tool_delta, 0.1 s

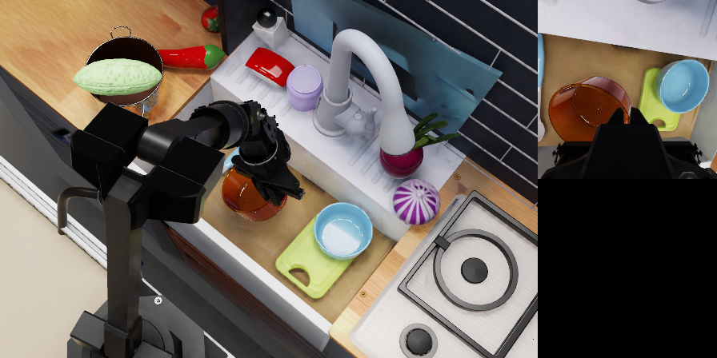R 9 868 304, 22 95 -21, 82 -29 -49, 7. Camera 861, 0 94 35, 100 0 0

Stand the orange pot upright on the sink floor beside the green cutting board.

R497499505510495506493
